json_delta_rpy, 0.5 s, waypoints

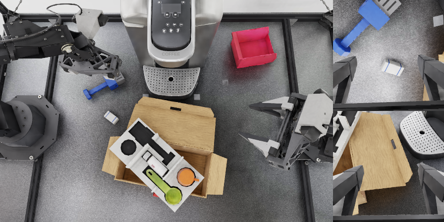R -31 -168 263, 37 78 -50, 90 -43 -1, 61. L 135 203 139, 8 -11 -99, -18 -98 10, 69. Camera -165 1 815, 27 2 -96, 1 -100 -2

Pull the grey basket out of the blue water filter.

{"right": {"position": {"x": -0.1, "y": 0.1, "z": 0.2}, "rotation": {"roll": 0.0, "pitch": 0.0, "yaw": -0.1}, "grip": 0.85}, "left": {"position": {"x": 27.5, "y": 4.4, "z": -59.2}, "rotation": {"roll": 6.5, "pitch": 4.7, "yaw": 13.4}, "grip": 0.98}}
